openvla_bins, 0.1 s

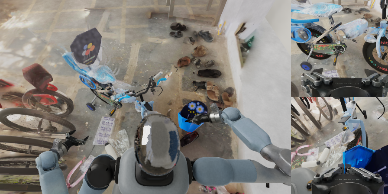R 280 165 1180, -72 20 67, 53 -46 71, 3. L -428 244 1158, 30 -30 91, 92 33 -19, 104. Camera 1660, 1 -55 -83

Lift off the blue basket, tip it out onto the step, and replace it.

114 128 124 130 116 109 0 128 128 128 128 128 128 255
